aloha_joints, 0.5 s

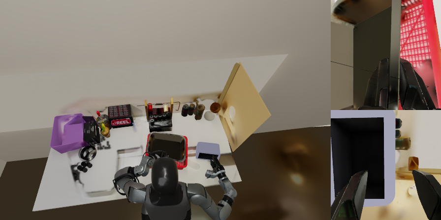R joints 18 -35 -36 9 -52 -55 -6, 217 -308 116, 95 26 -19, 20 -3 98, 53. L joints -48 46 -46 -53 21 59 -60, 229 -1 130, 34 -61 -72, -80 21 -56, 9. Camera -113 28 1227, 54 -3 -84, -3 -100 2
[-0.833, 0.797, -0.808, -0.924, 0.369, 1.023, -1.053, 0.11, 0.306, -0.608, -0.625, 0.159, -0.913, -0.954, -0.112, 0.65]

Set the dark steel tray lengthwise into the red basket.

[-0.768, 0.756, -0.877, -0.891, 0.498, 1.018, -1.051, 0.00, 0.306, -0.608, -0.625, 0.159, -0.913, -0.954, -0.112, 0.65]
